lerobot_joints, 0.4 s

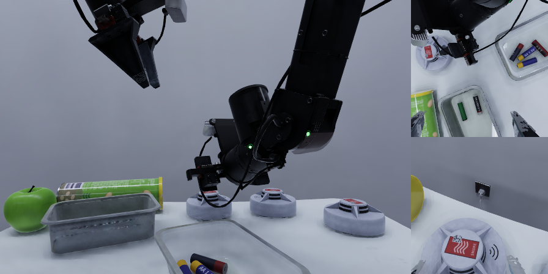R joints 32 127 57 45 7 2, 469 -38 73, 82 37 -44, 41 -91 0, 63. L joints -28 103 97 -63 17 60, 346 67 256, 13 -43 -89, -99 -1 -14, 68. Camera -46 -30 183, 100 3 -4, 3 -100 -2
{"right_j1.pos": 32.3, "right_j2.pos": 126.9, "right_j3.pos": 57.3, "right_j4.pos": 45.3, "right_j5.pos": 6.9, "right_j6.pos": 2.0, "right_grip.pos": 72, "left_j1.pos": -28.4, "left_j2.pos": 102.8, "left_j3.pos": 97.0, "left_j4.pos": -62.9, "left_j5.pos": 16.8, "left_j6.pos": 60.5, "left_grip.pos": 78}

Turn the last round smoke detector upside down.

{"right_j1.pos": 32.4, "right_j2.pos": 129.0, "right_j3.pos": 60.0, "right_j4.pos": 44.8, "right_j5.pos": 6.9, "right_j6.pos": 2.0, "right_grip.pos": 73, "left_j1.pos": -28.4, "left_j2.pos": 102.8, "left_j3.pos": 97.0, "left_j4.pos": -62.9, "left_j5.pos": 16.8, "left_j6.pos": 60.5, "left_grip.pos": 78}
